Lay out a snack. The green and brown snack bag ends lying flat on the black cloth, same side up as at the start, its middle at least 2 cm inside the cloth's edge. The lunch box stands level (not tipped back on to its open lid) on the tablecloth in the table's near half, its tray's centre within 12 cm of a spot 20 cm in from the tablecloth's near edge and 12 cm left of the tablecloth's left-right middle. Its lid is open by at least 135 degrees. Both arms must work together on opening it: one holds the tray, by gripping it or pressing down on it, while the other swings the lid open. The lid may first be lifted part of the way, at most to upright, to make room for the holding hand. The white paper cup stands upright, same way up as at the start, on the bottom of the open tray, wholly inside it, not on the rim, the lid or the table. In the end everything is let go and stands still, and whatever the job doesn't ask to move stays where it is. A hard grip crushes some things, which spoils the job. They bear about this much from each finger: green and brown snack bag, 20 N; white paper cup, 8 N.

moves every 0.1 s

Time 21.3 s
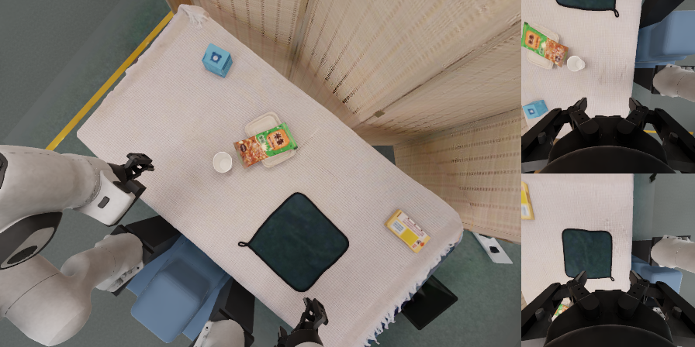C587 R513644168499600499434498425085e439557079 L415643249500600501438501421085e342557158

R494510517501511508467 L505508509493488499485
R489520534503521515467 L510516518486477498485
R489527545503523518470 L514521526483474498488
R490525544504524518479 L515518524484474498500
R486521541504524518488 L515515520485474497500
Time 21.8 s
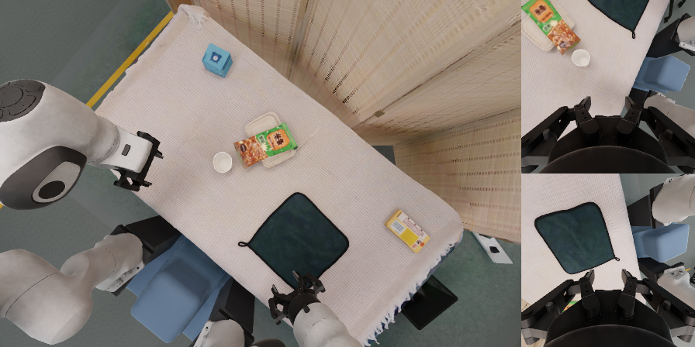C587 R507655186473596510413480455053e452551094 L421652258508597478476480405070e355551176

R488522541504524517500 L513516521484473497500
R487525543503524517500 L514519523484473497500
R488525543504524518500 L515518522484474497500
R488523542504524518500 L514517522484474497500
R489523542504524517500 L513516522484474497500
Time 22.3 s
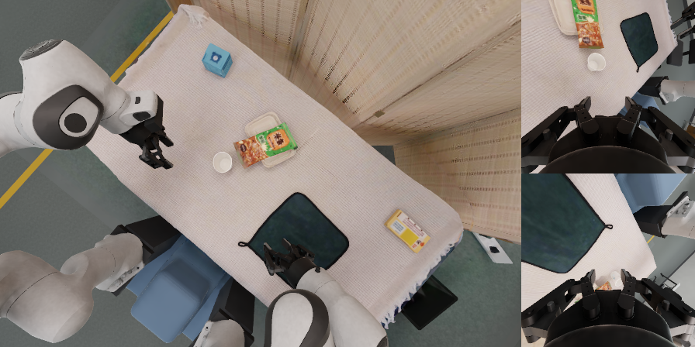C587 R501667207453582534412452494052e465551111 L427662269529587459523453415070e367551196

R488523543504524517500 L514517522485474497500
R488524543504524517500 L515517522485474498500
R489524543504524517500 L516519522485475497500
R488524543504524517500 L517520523485475495500
R489524543504524516500 L522524523487477492500
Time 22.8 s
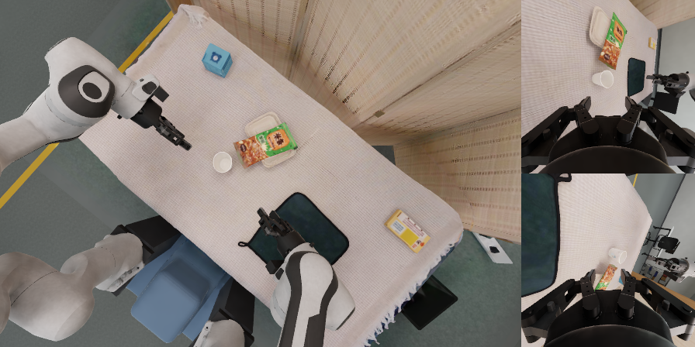C587 R495679229451562561438426526052e474555129 L435672280555572457553430451070e375557214

R489525542504524516500 L525526523489479491500
R489524543505525516500 L531531523491481490500
R489525543505525516500 L534533523492482488500
R490525542504524516500 L536534524494482486500
R490524543504524517500 L536534524494482486500
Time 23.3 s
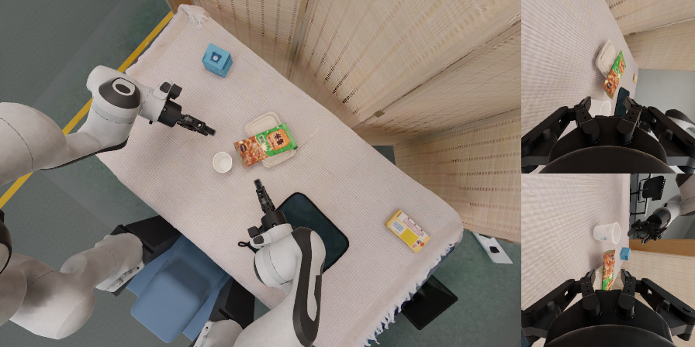C587 R490692251469543584481410539052e480564146 L452689292581551471548414483070e383567230

R495514525502514509500 L521520514497490492500
R498505507501503501500 L507505505500498498500
R504495498 L499493502
R502497499 L499496500
R498502499 L499503498
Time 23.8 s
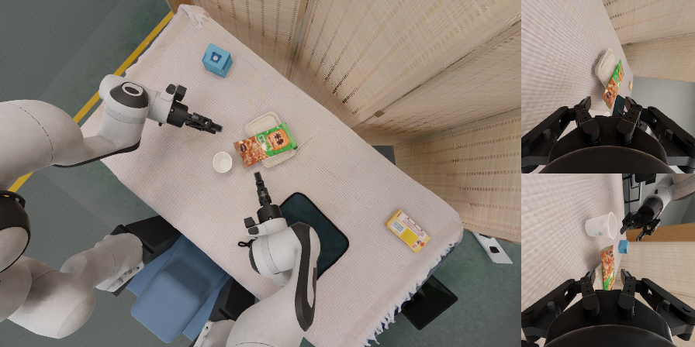C587 R489694255473541587488409539052e481567151 L456692294584547474545412487070e385571234

hold
hold
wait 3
R498509510505500502500
R495518520510501503500
R495526525512501503500
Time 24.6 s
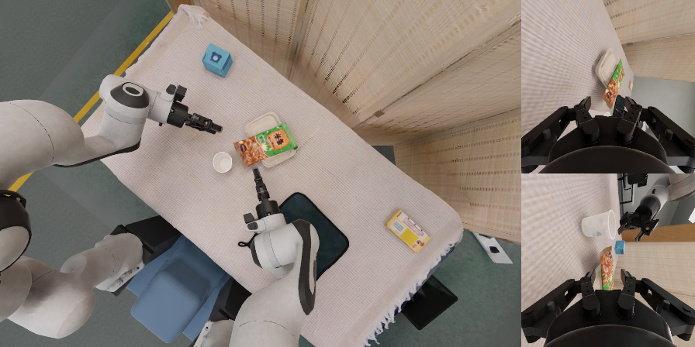C587 R487699260472532591491405530052e484573156 L456692294584547474545412486070e385571234

R495524523510501503500
R495510524507501502500
R494505524503501501500
R492502524
R492502524
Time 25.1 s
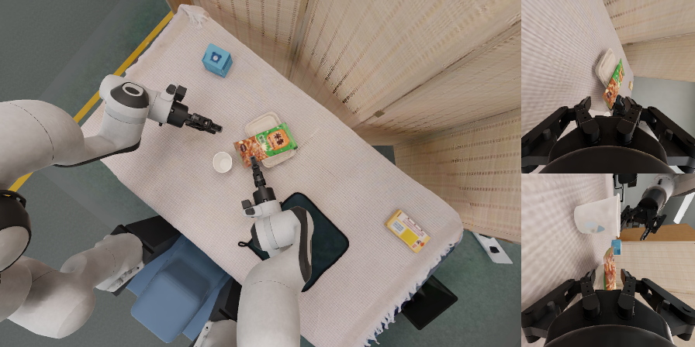C587 R484704272472523593494403522052e487583165 L455692294584547474545412487070e385571234

R493502524
R493503523
R497502515
R499501506
R501499499500500500465
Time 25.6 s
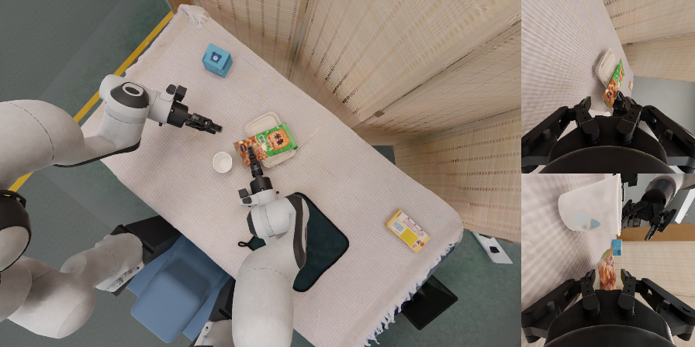C587 R482705280472523593494403522050e486587168 L455692294584547474545412487070e385571234

R500499499500500500465
R499498499500500500469
R500498499500500500477
R500497500500500500486
R500498500500500500495
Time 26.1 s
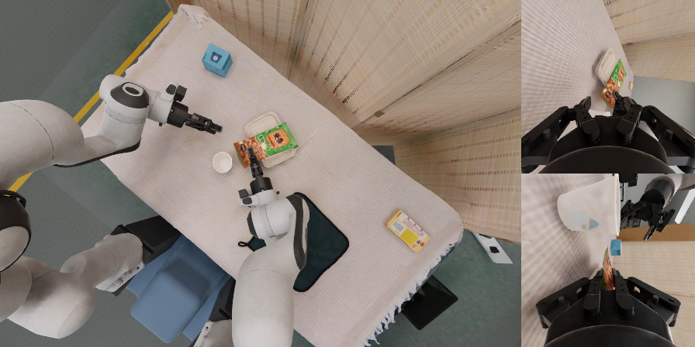C587 R482705280472523593494403522017e485586168 L455692294584547474545412487070e385571234

R500492500502500499500
R500485500503500498500
R500475499505500497500
R500471499506500496500
R500470499506500496500
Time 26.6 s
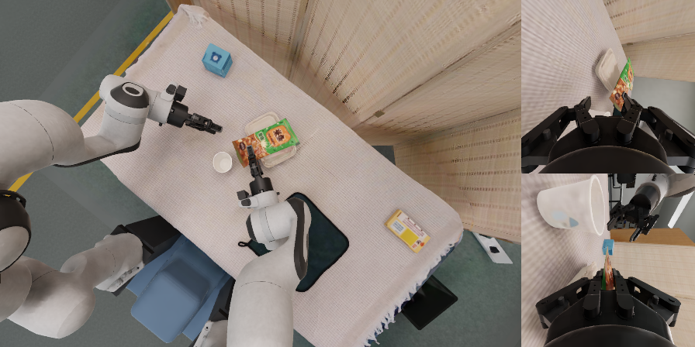C587 R482694280472517594488402515017e484581164 L455692294584547474545412487070e385571234

R500472499506500497500
R500483500503501498500
R500495499
R500502500
hold
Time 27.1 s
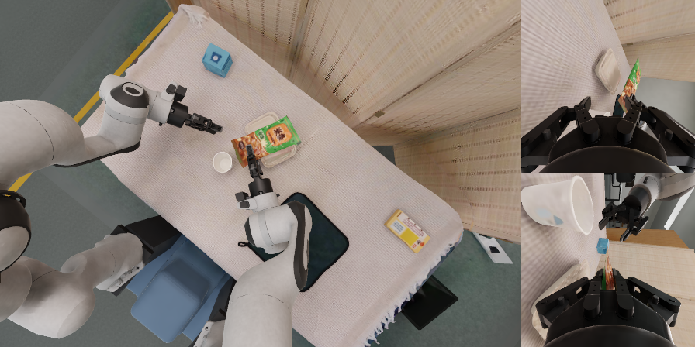C587 R482688279473515595486402511017e484578161 L455692294584547474545412487070e385572234

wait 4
R505501486500497500500 L509505497499500497500
R510503472500495500500 L518509495499500494500
R515502462500495500500 L523514494499499493500
R508499476500497500500 L515509498499499496500
R504499479499496500500 L513505499499499495500
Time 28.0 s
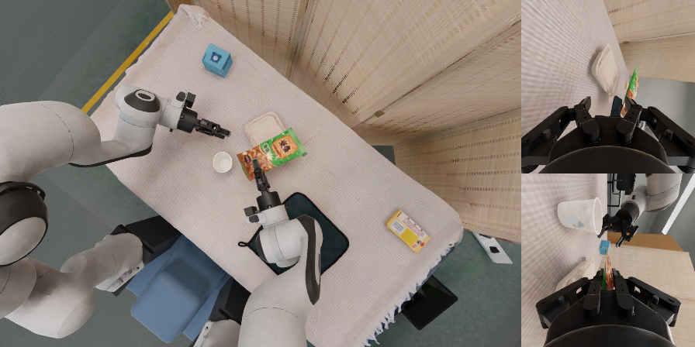C587 R486690268468515593485402511017e487575157 L463696291588540474538408489070e388576238

R506501474499495500500 L517506498499499494500
R514502463499495500500 L522514494498500493500
R510500475500496500500 L515511497499500496500
R505500479500496499500 L514506500500499496500
R505501475499495499500 L516506498499499495500
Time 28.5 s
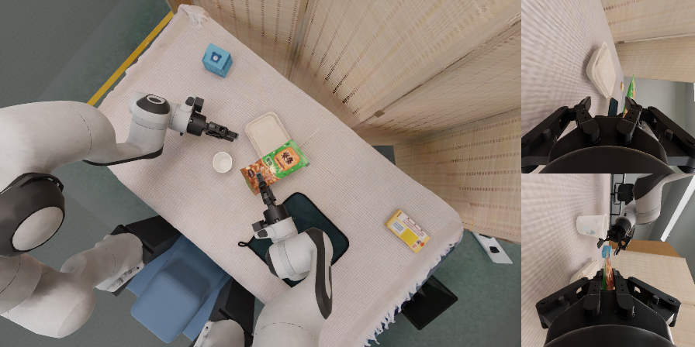C587 R490691255461517590483402510017e490573153 L471699289591531473530405492070e390581242

R512502463499495500500 L523512493498499493500
R510499475500497501500 L515510497499499495500
R507500479500496500500 L510503501
R505502475499494499500 L510499501500500499500
R513502464499495499500 L514502499500500498500
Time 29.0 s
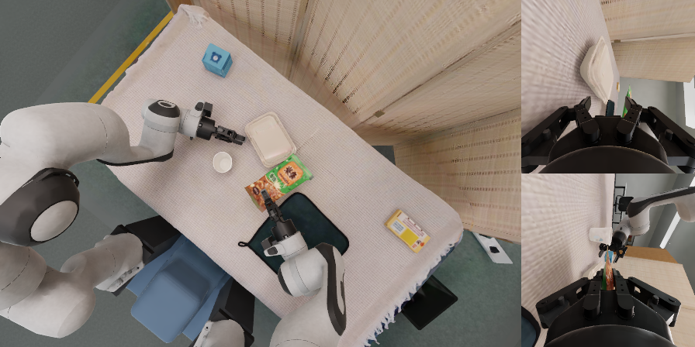C587 R496693240454518587481402510017e493572149 L478702286593525473524403493070e392586244

R510499474 L510505499
R506500478499496500500 L508503501
R505501475499494500500 L509501501
R514501465499494500500 L513501500
R510499475 L509502500
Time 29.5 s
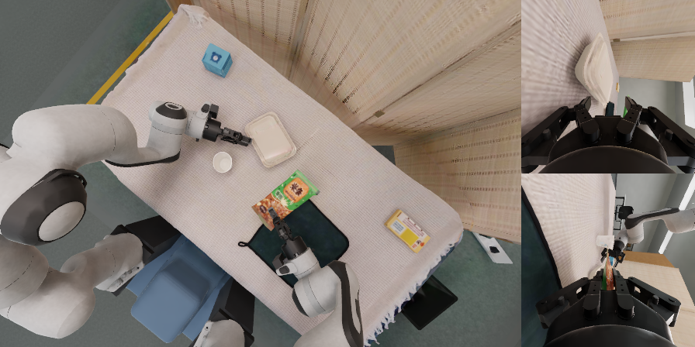C587 R501693225448519584480402509017e497571145 L483703285593524473523403493070e394587245

R506501478499497499500 L508502501
R505502475499495499500 L509501501
R512503464498495499500 L513502500
R510500476 L510502501
R506503479499497499500 L505500502
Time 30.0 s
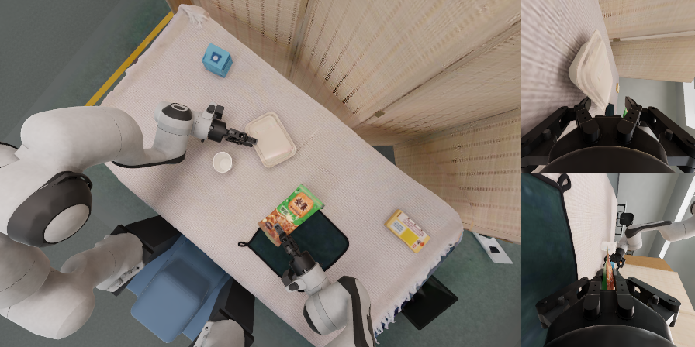C587 R505695213444521580478403510017e500571141 L487703285593524473523403493070e396588244

R505505476498496498500 L502497502
R510506473497497498500 L502497501
R510508474497499498500 L502495500
R506511476495499497500 L501495500
R508515474494500495500 L501495500
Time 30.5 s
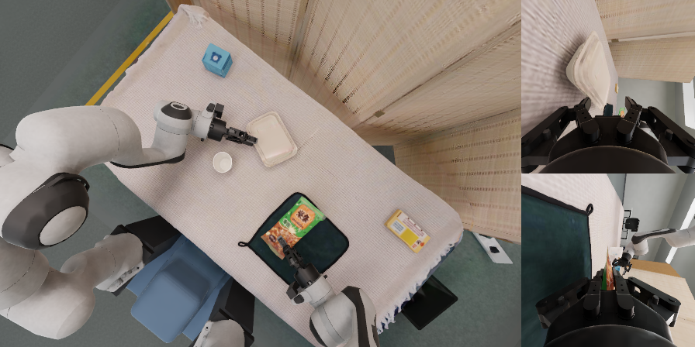C587 R510700200443529577473405516017e502571139 L487701286593524473523403493070e395587244

R509514473494501495500 L501496500
R508512474494501495500 L501497500
R508513474494500495500 L501497500
R509513475494501495500 L501496500
R509514475494501495500 L501497499
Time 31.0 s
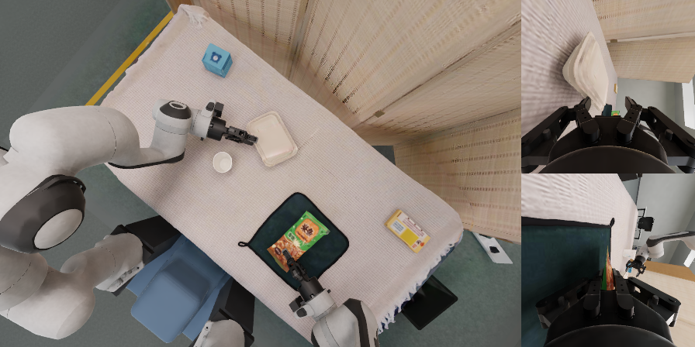C587 R515708186448542574465410526017e503570136 L487698286593524473523403493070e395585243

R504509483496500497500 L501496500
R501502492 L501496500
R502499497498500500513 L501496500
R502499496497500500513 L501497500
R503499495495500499509 L501497500
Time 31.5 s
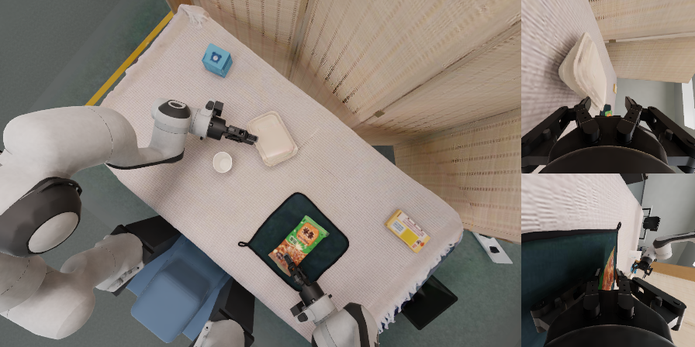C587 R516709182449547572463412531029e502569135 L487696286593524473523403493070e394584242

R502499495495500499500 L501497500
R506499491492500497500 L501496500
R509498487490501496500 L502497500
R513497483487501494500 L502497500
R512497482486500494500 L501497500
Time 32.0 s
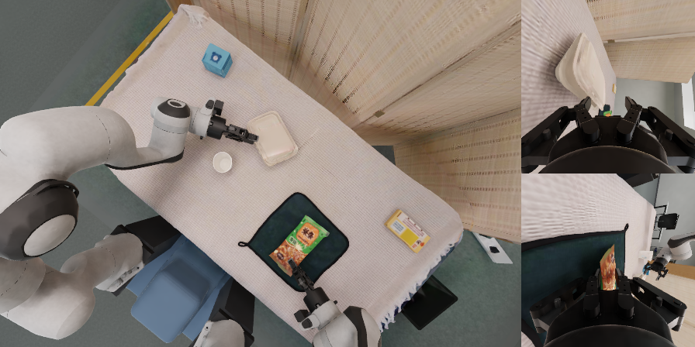C587 R521709176454562563458422546030e496564132 L488694286593524473523403493070e394583241

R514498481485500494500 L500499500
R514497481486501494500 L500502499
R511485484488504494500 L499508499
R507473487490506495500 L499512499
R501464497493508496500 L501510501
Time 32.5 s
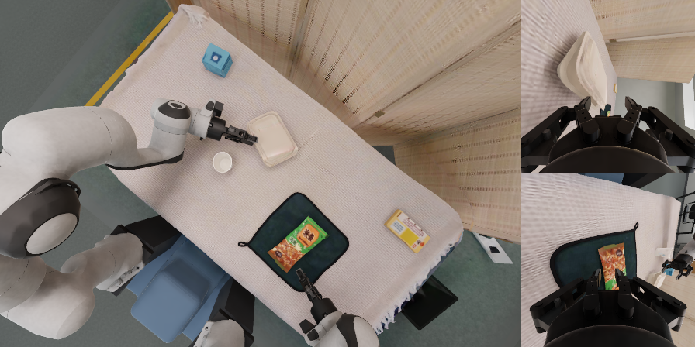C587 R528701169464578551455438564030e485556122 L487697285593524473524403493070e394584242

R497464503495510497500 L504506504
R495474504496508498500 L505502504
R492485514498508499500 L506502503
R488493526500510500500 L506502503
R486496530501509499500 L507501505
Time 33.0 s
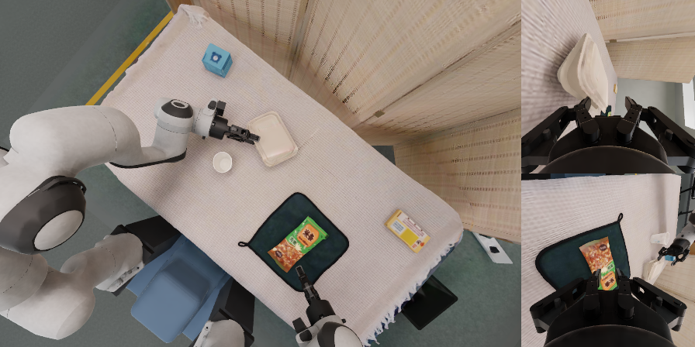C587 R524691177474580554465441572030e473551111 L489697287593524473523403493070e395585243

R486496529501509499500 L505499503
R488496528502510500500 L503496502
R486499532502509500500 L502494501
R490501521501506500500 L501496501
R493500521501506500500 L501498500
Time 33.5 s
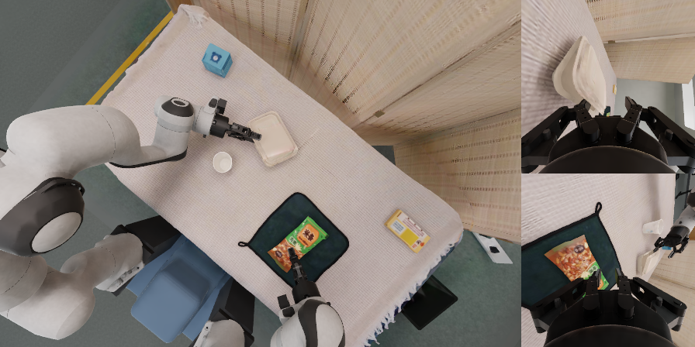C587 R518690192482579559476438575030e471551114 L490695287593524473523403493070e395585242

R492498525502509500500 L502497500
R485499534502509499500 L503494501
R489502522500506499500 L502496501
R494500520501506500500 L501497500
R493498525502509500500 L501497500
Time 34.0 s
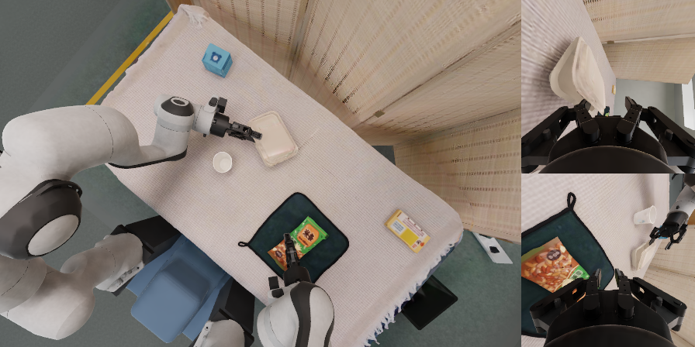C587 R513689205490576564487435575030e470552119 L491693288593524473523403493070e395584241

R484499534502509500500 L502494500
R489501522500506499500 L501496500
R495499519502506499500 L501497500
R494498523503509500500 L502497501
R484499534502509500500 L502494501
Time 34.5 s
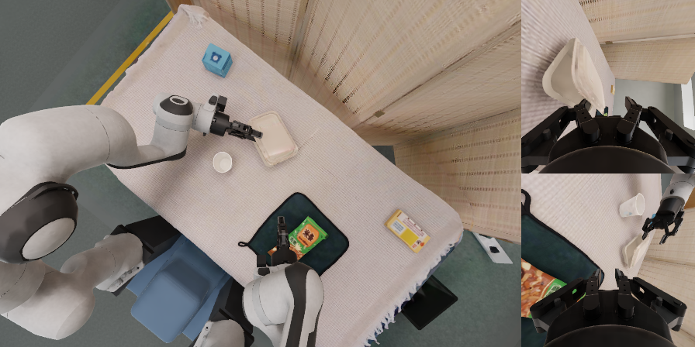C587 R507688219499574568498432574030e469554127 L491691288593524473523403493070e395582240

R489501522499506500500 L502497500
R493499521501507499500 L502497500
R493498523502509500500 L502497500
R486500533502509500500 L503494501
R490501522500506500500 L502497501
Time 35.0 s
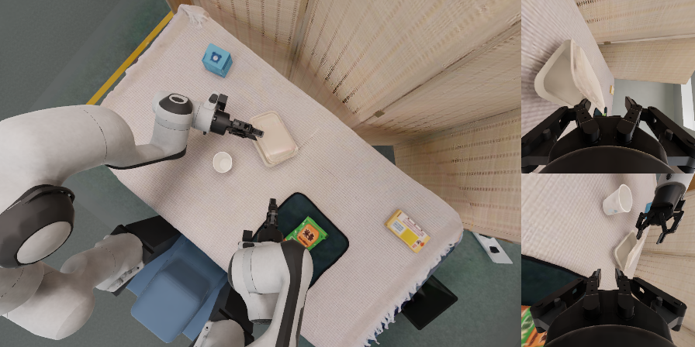C587 R501688233508572569508431572030e468557136 L492688288593524473523403493070e394581239

R494500520501506499500 L502497501
R493499524502508500500 L502497501
R486500533502509500500 L503495502
R491507530500507500500 L503494502
R497508525500506499500e464515527 L503495502
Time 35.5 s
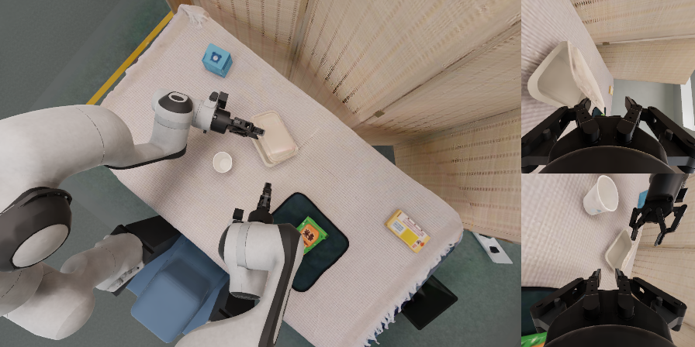C587 R496689247516570570517429568030e462561146 L493686289593524473523403493070e394580239

R499509522500504499500e470515524 L503495501
R501506511 L503498501
R504504506 L502500500
R505504506
R502508507e487509510
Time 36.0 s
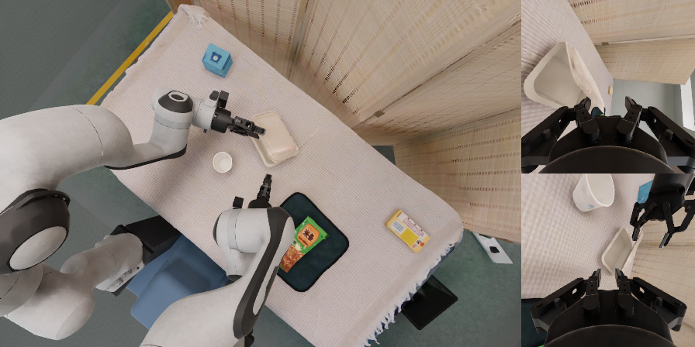C587 R497692253519570569518428567030e455566153 L493684289593524473523403493070e394580238

R500508507e482510510
R499505505
R501503505
R506504504
R503505505e487508507
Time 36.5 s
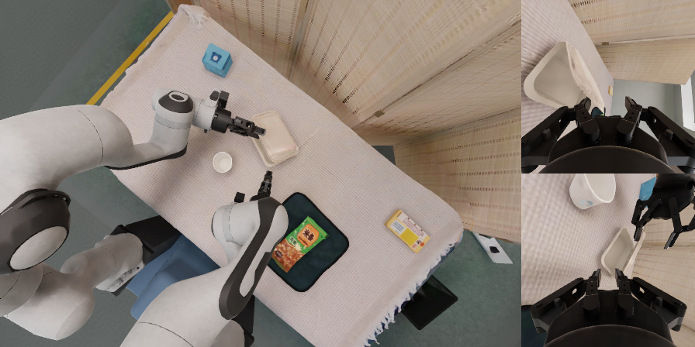C587 R498695255519570569518428567030e450569157 L494685289593524473523403493070e394580238

R500504503e486507505
R498501501
hold
R504498499
hold
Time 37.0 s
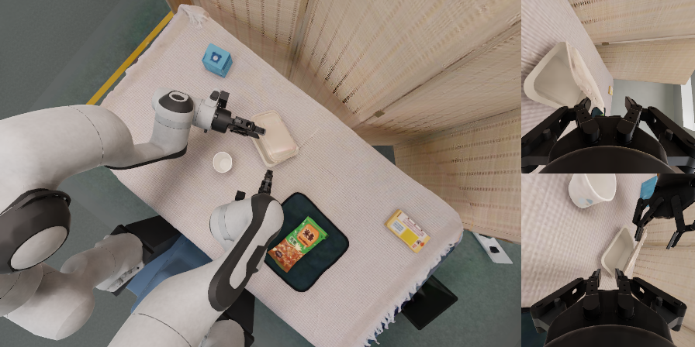C587 R498696256519570569518428568030e447571158 L494685289593524473523403493070e394580238

hold
hold
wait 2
R501510506500502500500
R501521512500503500500
R502529517500503500500
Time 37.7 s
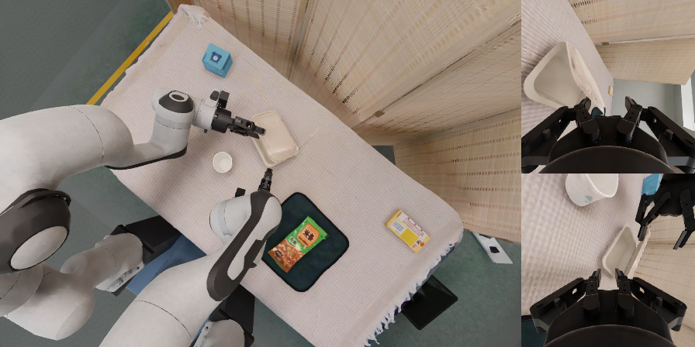C587 R498701259520570568520429567030e445575162 L494685289593524473523403493070e394580238

R502527517e478531522
R505517515e480526516
R503513514500501500500
R502513512
R507512513
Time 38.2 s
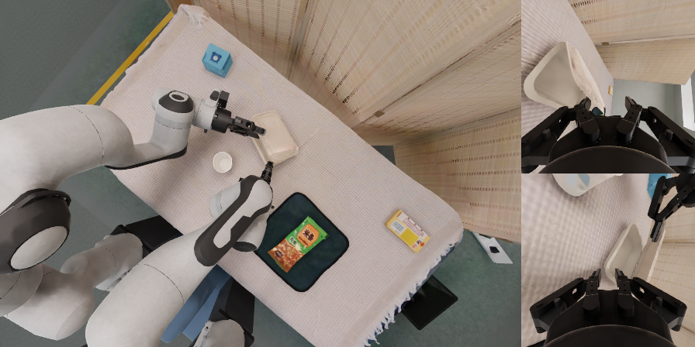C587 R499710265522570568521429567030e439586170 L494685289593524473523403493070e394580238

R504508508500500500490e492514507 L502497501500502501500
R501504503500500500490e487510502 L504495502500505502500
R497501500496499501493 L507492504501505503500
R499501500491499502500 L509491506501503503500
R504501503487500504481 L511491506501501504500
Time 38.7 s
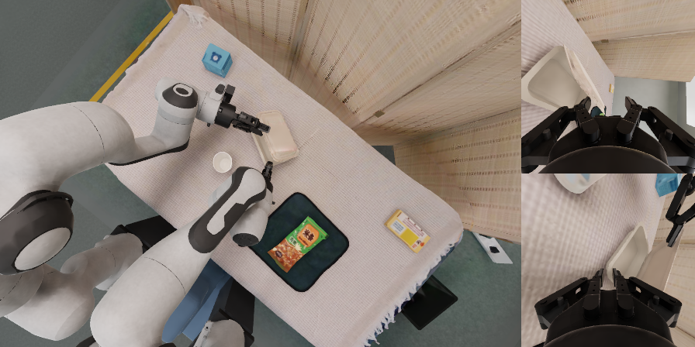C587 R500711266520576562522435573018e441588171 L497681291591528469527404491070e395580238

R504501504486501505481 L513490506501501504500
R501506500487500504484 L513490507501502504500
R499504500492500502486 L507495504501502503500
R501505498495500502486 L507497505501501503500
R498504499495500502487 L504499502
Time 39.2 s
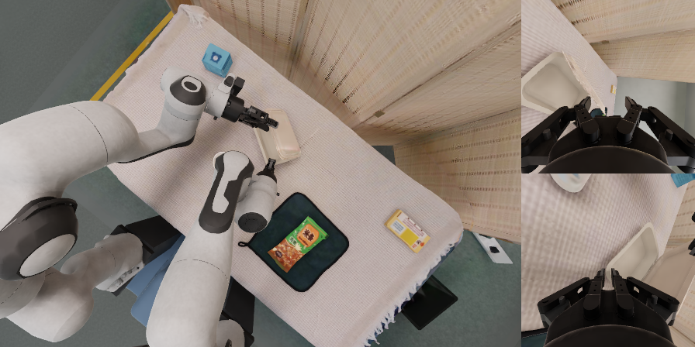C587 R501711267516585550525448581014e461585172 L503678294588534468532406488070e398580237

R498504499496500502490e489497498 L509496505501501503500
R497504498497500501490e478499499 L511496506501502504500
R496502497 L514495507501501504500
R500501496500499501490 L515494505501500504500
R503500494500498501490 L513495504502499505500
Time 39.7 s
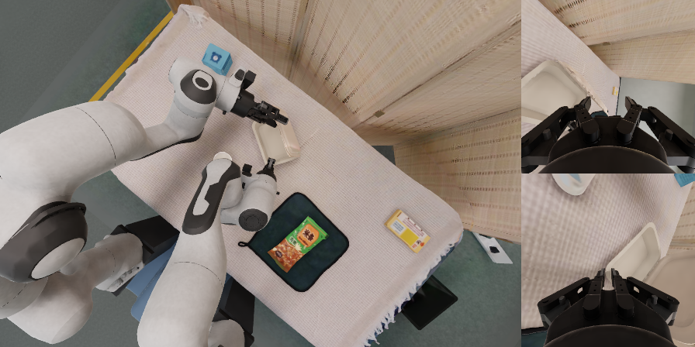C587 R500711266515587548525450583013e459584171 L510675296586540468537408486070e401582236

R501499493500497501490e503495497 L513494504502499505500
R498498493500497500490e499495496 L512495503501499504500
R497498493500496500490 L510497502501499504500
R500499493500496500490 L510499503502498505500
R501500492500496501490 L511501503502498505500
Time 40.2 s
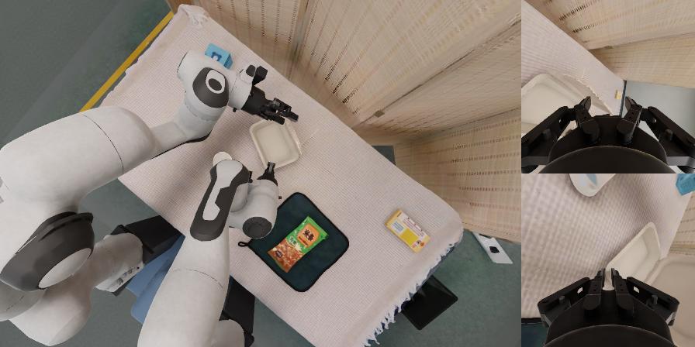C587 R500710263512587548520450584013e460581169 L516673297583548472545412485070e404582233

R500501492500496501490 L511503502501498504500
R499500491500496500490 L510504503501497504500
R499500491500496500490 L508505504501497505500
R500500491500496501490 L509505503501497505500
R500500492500495501490 L509506503501498504500
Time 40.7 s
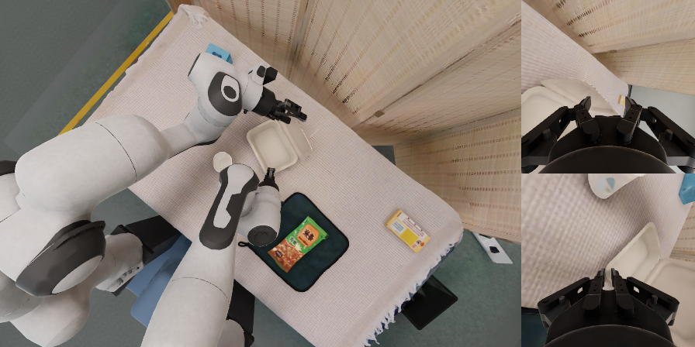C587 R500710258508587549514450586013e461578167 L522675299581554477552416486070e408584232

R500500492500495500490 L507508504501498504500
R500501492500496500490 L507509504501498505500
R499501492500496501490 L507509504502497505500
R500501493500496501490 L508511504501498505500
R500501493500497500490 L507513504501498504500
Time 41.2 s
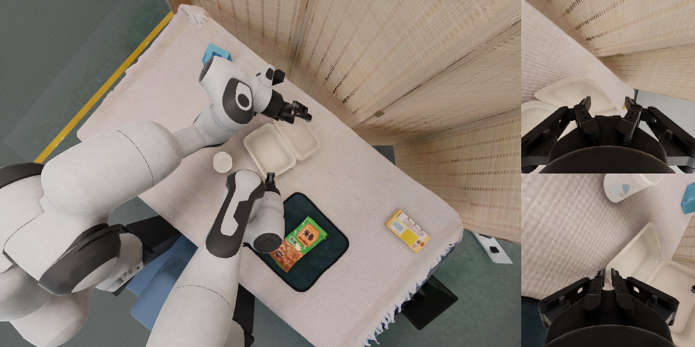C587 R500711254504587549507451587013e462576165 L526680300577561482559421486070e412587231

R500503494500497500490 L506515506501499504500
R499504495 L506516505501499505500
R500503496501498501490 L507516504501499505500
R500504496500498500490 L508516505501499505500
R500504497 L503511503
